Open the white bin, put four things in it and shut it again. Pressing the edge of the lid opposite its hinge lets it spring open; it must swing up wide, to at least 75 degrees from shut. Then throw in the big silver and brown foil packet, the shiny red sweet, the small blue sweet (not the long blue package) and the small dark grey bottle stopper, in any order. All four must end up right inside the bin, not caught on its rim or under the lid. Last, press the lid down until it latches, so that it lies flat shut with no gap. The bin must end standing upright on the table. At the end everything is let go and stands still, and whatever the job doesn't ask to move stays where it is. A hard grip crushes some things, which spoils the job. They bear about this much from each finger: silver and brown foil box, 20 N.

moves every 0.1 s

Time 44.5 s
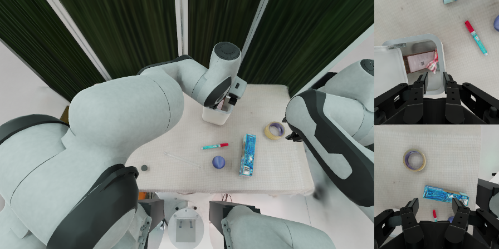C568 R596658308500600500498500400060e564561197 L534674345508599509456512411027e459566253

L483506476496510498500
L478510470496510499500
L485505481498506499500
L487505480498506498500
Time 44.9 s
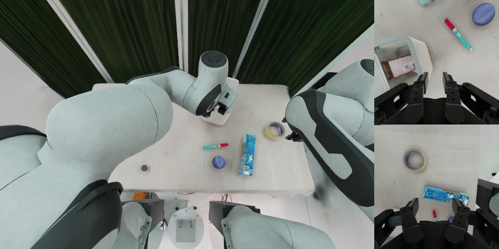C568 R596658308500600500498500400060e564561197 L527677335510599503445508417027e455563248

L484507476497509498500
L477510470496510498500
L485505481498506499500
L486505482498506499500
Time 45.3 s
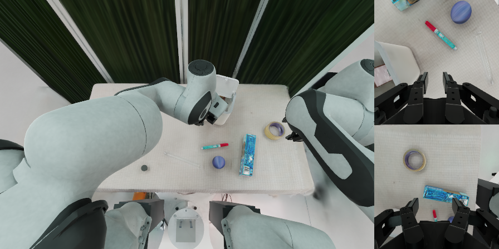C568 R596658308500600500498500400060e564561197 L520680326511599497436505424027e452561242

L482508478497509499500
L475510472496510498500
L483505482498507498500
L484505484497507498514
